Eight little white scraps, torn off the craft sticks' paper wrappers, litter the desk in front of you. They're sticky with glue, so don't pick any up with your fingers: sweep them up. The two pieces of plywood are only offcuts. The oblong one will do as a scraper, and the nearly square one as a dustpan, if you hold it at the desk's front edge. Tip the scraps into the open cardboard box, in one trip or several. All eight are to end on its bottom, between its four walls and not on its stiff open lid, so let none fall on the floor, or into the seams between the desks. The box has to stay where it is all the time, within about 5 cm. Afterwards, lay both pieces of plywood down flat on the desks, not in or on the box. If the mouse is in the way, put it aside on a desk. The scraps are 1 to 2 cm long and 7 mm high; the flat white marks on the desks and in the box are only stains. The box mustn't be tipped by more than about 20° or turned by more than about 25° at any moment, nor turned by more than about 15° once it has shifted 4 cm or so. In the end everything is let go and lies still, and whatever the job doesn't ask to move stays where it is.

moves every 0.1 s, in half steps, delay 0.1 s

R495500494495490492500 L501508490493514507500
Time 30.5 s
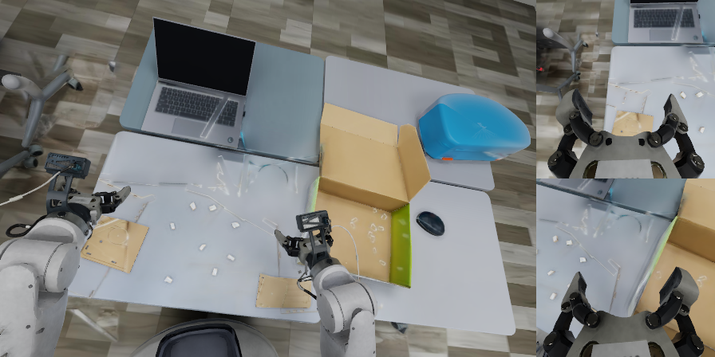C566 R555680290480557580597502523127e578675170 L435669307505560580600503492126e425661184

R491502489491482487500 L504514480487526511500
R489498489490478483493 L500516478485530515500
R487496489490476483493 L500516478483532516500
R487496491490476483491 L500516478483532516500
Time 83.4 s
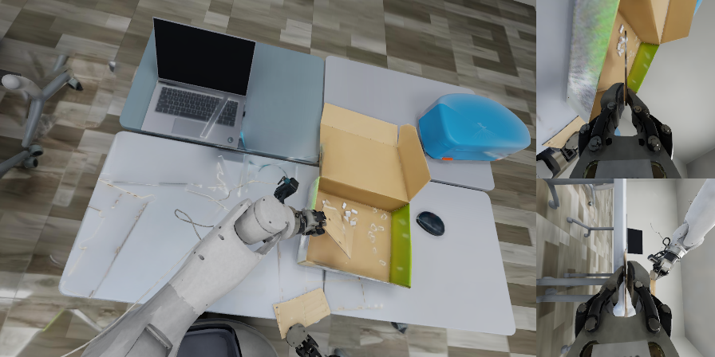C566 R557709226432499573502400500003e604646131 L574676292582556515552418524003e473635222

L500504500
L500504500
hold
hold
hold
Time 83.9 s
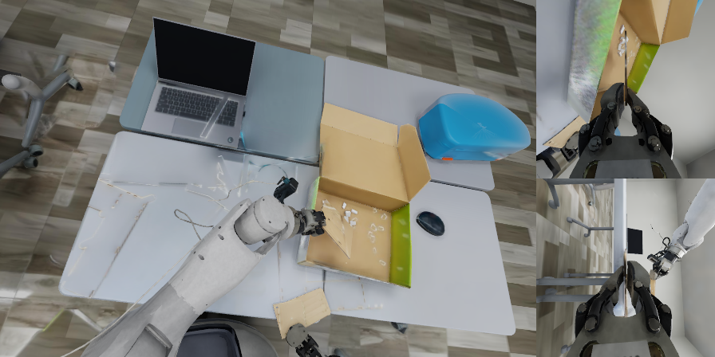C566 R557709226432499573502400500003e604646131 L574676292581556515552418524003e471637220

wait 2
R500500500500500500519 L487488493507500485498
R500500500500500500519 L475476486515500470498
R520498478500500500515 L466482483513500469498
R540498456e500480482 L474484482511500473498
R551504443e498476478 L478482484512500475498
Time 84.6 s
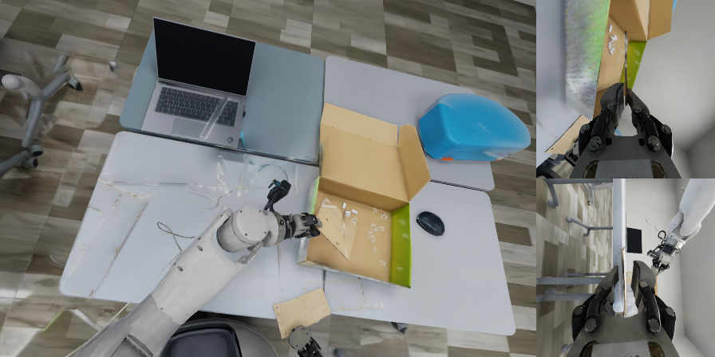C566 R559709223432498573502400500021e604645130 L569672290590540519538409516003e464644216

R535504465 L485492489505500485498
R515504487500500498495 L473494487508500479498e464526477
R502498498500498500495 L460486478515500468498e452536464
R498498502500500500480e469512487 L437506472513498471498
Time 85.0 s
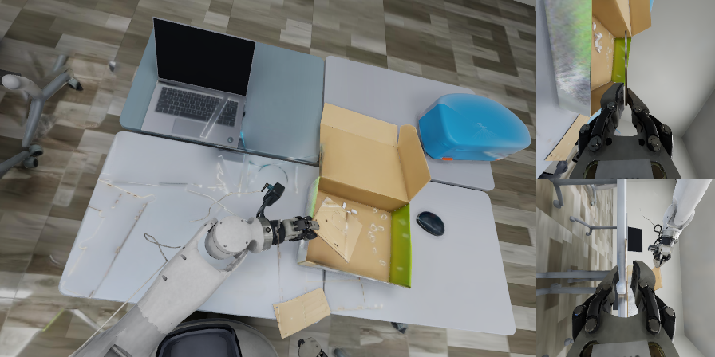C566 R565710217432499573502400500017e603643127 L563669287596520522519402506003e457651210

R495498507500500500483e456516484 L433504468511498473498
R495496513502502500493 L443500475510498479498
R492494519 L442504479505498487498
R484496520 L434504478501498492498
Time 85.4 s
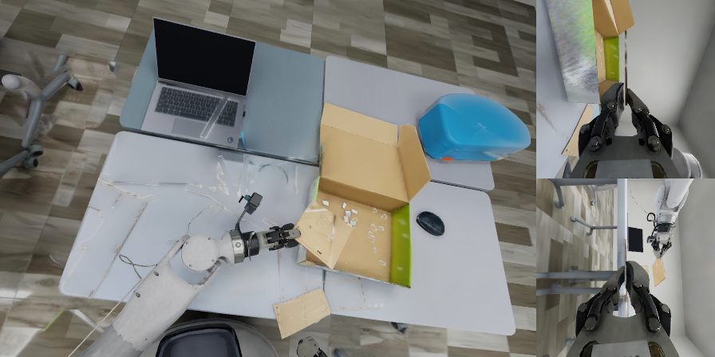C566 R564710218432500573501400501000e598645125 L552669282597504524505400499003e447658201

R480496524e466522497 L424506479501496494498e463524445
R484496518e461520496 L450504485e480518458
R488494521 L449502489500494496498
R484496522 L438502484502494498498
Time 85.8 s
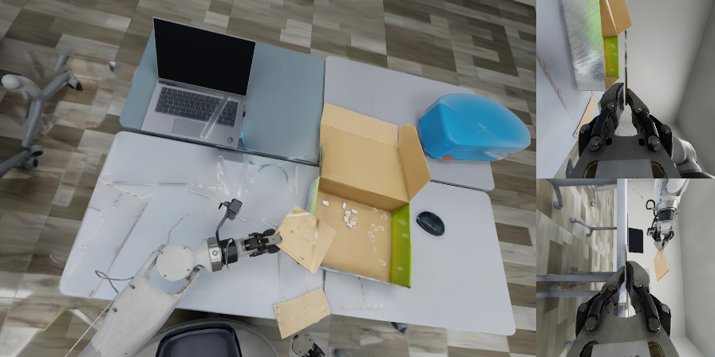C566 R561710221432500573501400501000e594647125 L541670279597502526502400498003e442661194

R480496524 L424508479500494498498
R484494518 L450506485
R489494513e476512500 L449506487500496498498
R489496511e474512500 L438504484502492498498
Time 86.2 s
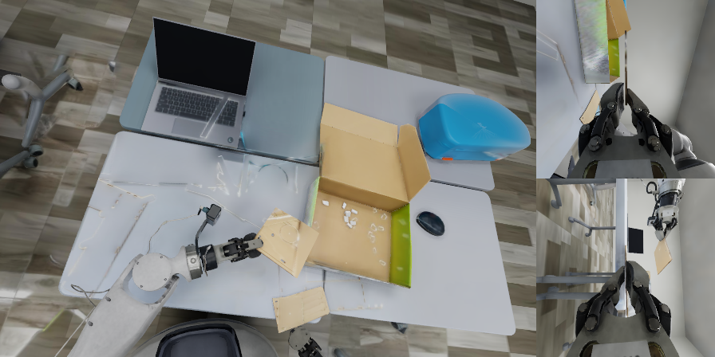C566 R558710224432500573501400501000e591649126 L530671276596500529501400498003e435662187

R493496513 L422510485500490500498e472508442
R495496511 L451506489500494498498e490506459
R511496491502500500514 L447506491500492498498
R524494476502500500506 L437508488500490500498
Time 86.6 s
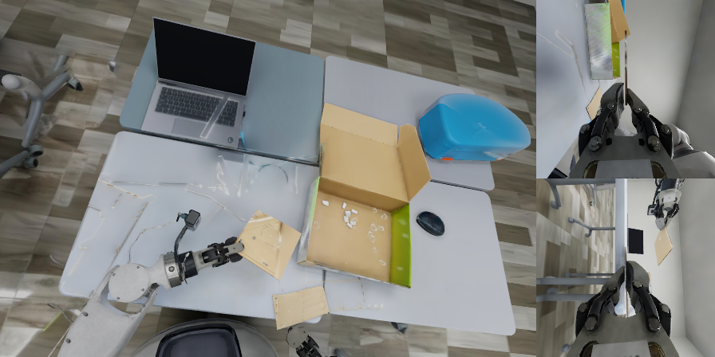C566 R557710225432499573502400500001e589650126 L518672274594499534500400497003e430663179

R533498463 L422514487498486500498
R524500474e493492489 L449508491500490500498
R516482480500498498529e486486483 L449510489500490500498
R517460486500500500530 L437508488500488500498
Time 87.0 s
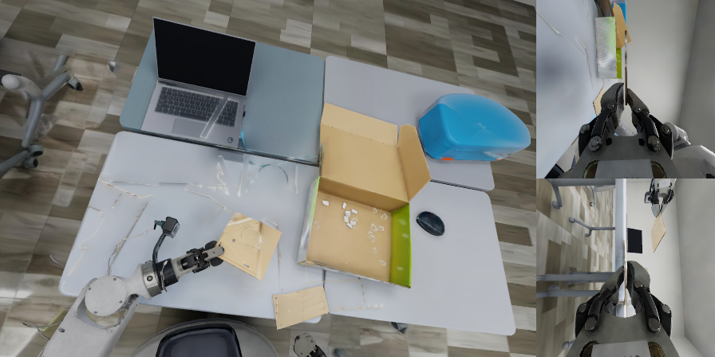C566 R562709220431499573501400500007e590647123 L507674272591499541501400497003e425662171

R518448482500500500521 L422514487498486500498e487496447
R511466485500500500505 L449508491500490500498e498498462
R507462491500498498538 L449508493500490498498
R505448493502498500538e486472477 L437508490500488498498
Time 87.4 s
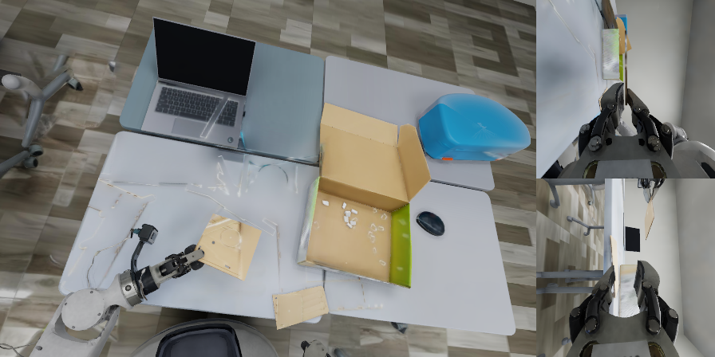C566 R565700217432500573502400501044e589641119 L494676270588499548500400497003e422661163

R507438493502500500526e483466473 L422514487498486500498
R504458496500502500507 L447510489500490502498
R502480498 L449508489500490502498
R500494500 L439510488500488500498
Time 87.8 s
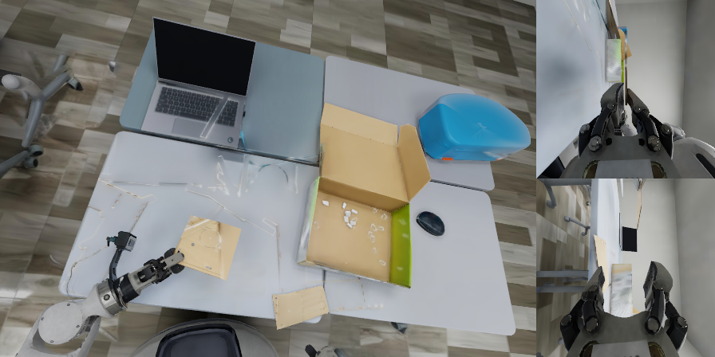C566 R566693216432499573502400501069e588637116 L483678268584499554501400497003e419659157

L424514485500486500498e496490460
Re484510500 L447512489498490500498e501494472
Re480510500 L448514485498490500498
R500498504 L442516477500488500498
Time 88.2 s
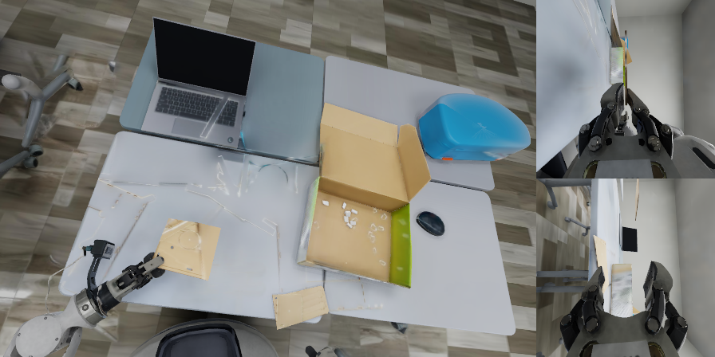C566 R566692215432500573502400501069e586637115 L472680265579499561501400497003e418658151

R498498504 L429520473500486500498
L452516480498492500498
L453520474498492500498
L448522465500490500498
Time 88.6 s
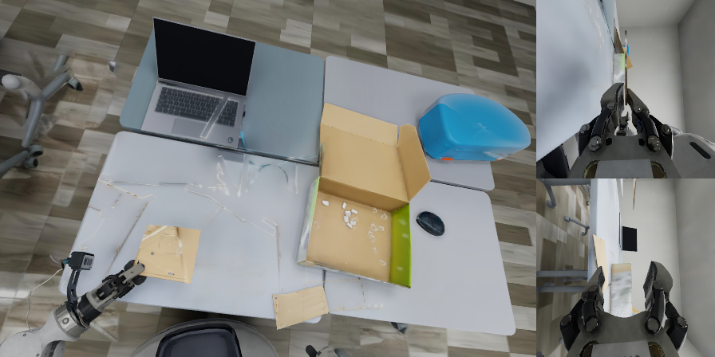C566 R566692216432499573502400501069e585637115 L461682261575499566501400497003e416655145

Re484510502 L438532458498488500498
Re480510502 L457522472498494500498
L461522468498494500498
L456524458498492500498
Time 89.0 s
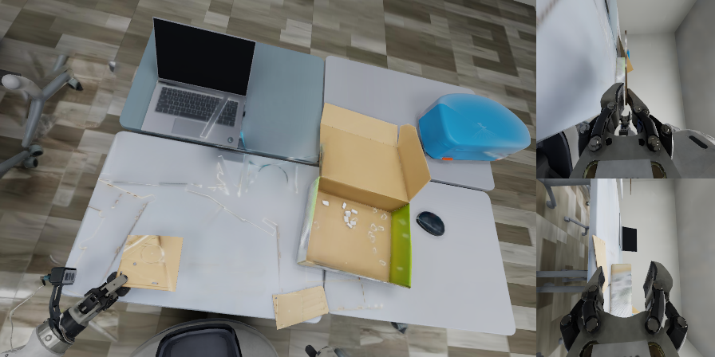C566 R566692216432499573502400501069e583638115 L452687255571498571501400496003e416653140

L447536449496490500498
L463524465498494500498e510492477
L464526463498494500498e510494479
L458526458500492500498
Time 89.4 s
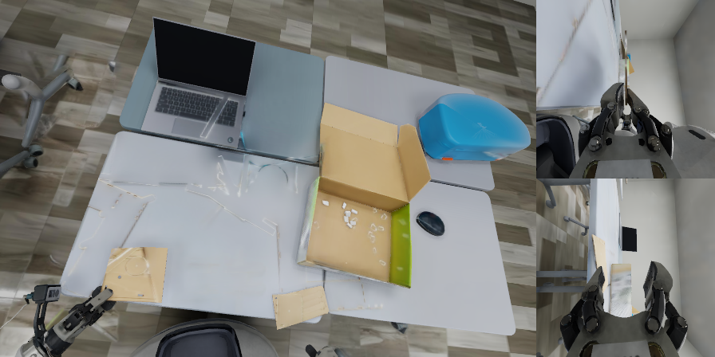C566 R566692216432499573502400501069e583639115 L444691247567499574501400497003e416650135

L449536447498490500498
L466524463498494500498
L478534476498496500498
Re490506501 L482538482
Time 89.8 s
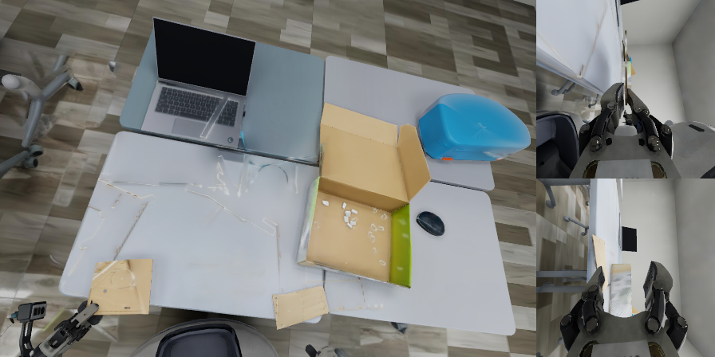C566 R566692216432499573502400501069e582639115 L437697240563499577502400497003e417649132

Re490506501 L484540483498496500498
L489528489e518512504
L495524494e521516508
L494520501
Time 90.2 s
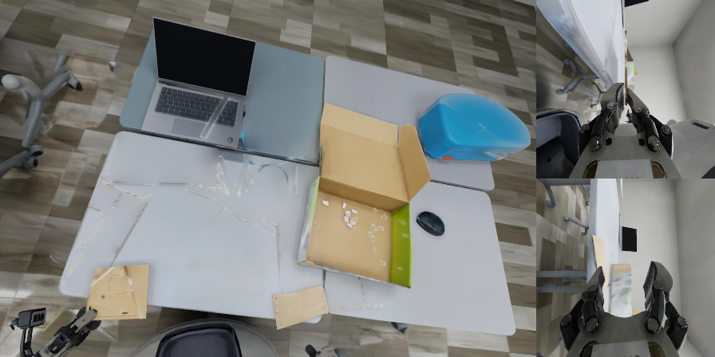C566 R566692216432499573502400501069e581639115 L434703237562499578502400498003e419651133

L496518502
L498516500
L502514500
L500514500e517512510
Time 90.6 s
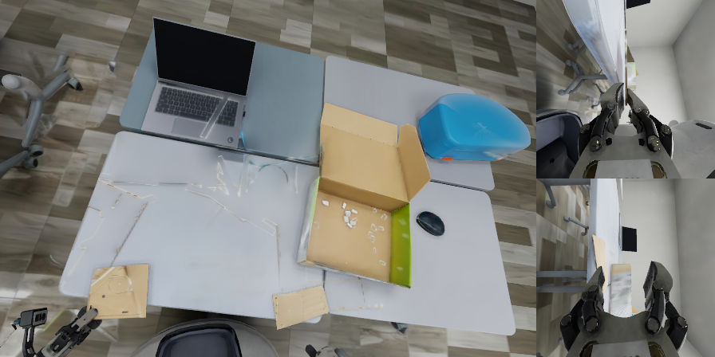C566 R566692216432499573502400501069e581639115 L434707237562499579502400498003e421653136

L500514500e521514510
L496512502
L496506500
hold
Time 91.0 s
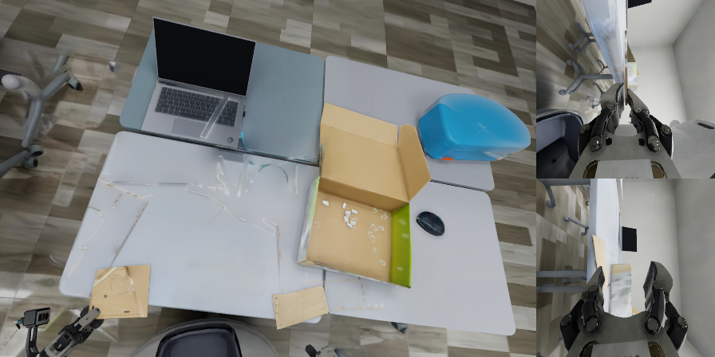C566 R566692216432499573502400501069e581639115 L434709237562499579502400498003e423655137

hold
hold
L500502498500500500520
L500500500500500500520
L482500476500500500516
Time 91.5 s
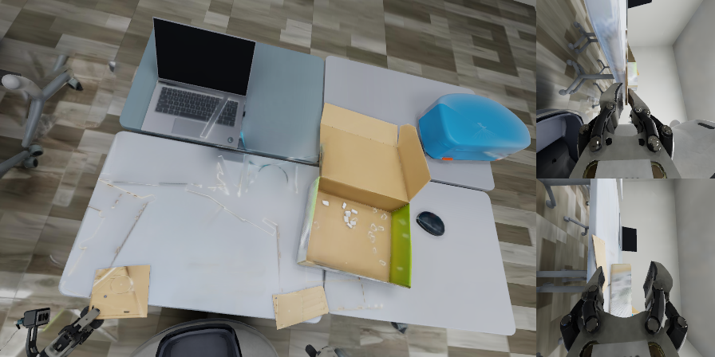C566 R566692216432499573502400501069e581639115 L434710237562499579502400498019e423655137

L463498453
L452504436e492486479
L465506453e499492486
L480504480498498500494
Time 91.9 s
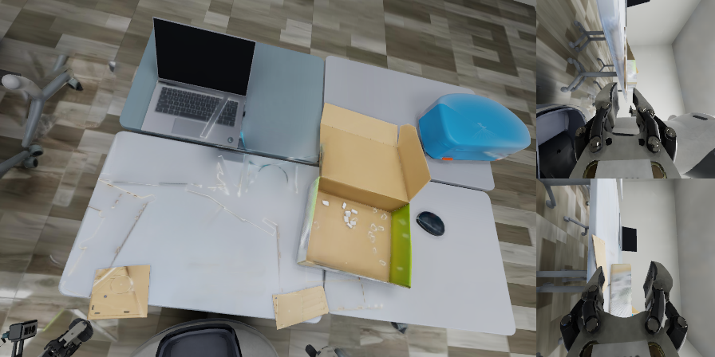C566 R566692216432499573502400501069e581639115 L427709228562499578502400497022e422653135

L495500494500500500494
L502500500500500500480
L505500506500500500483
L516500523500500500493
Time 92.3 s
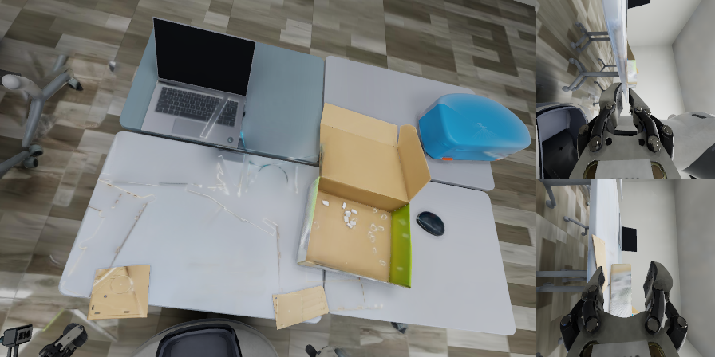C566 R566692216432499573502400501069e581639115 L427710227562499579502400498000e422653135

L528498538
L534496543
L534496543
L527496532
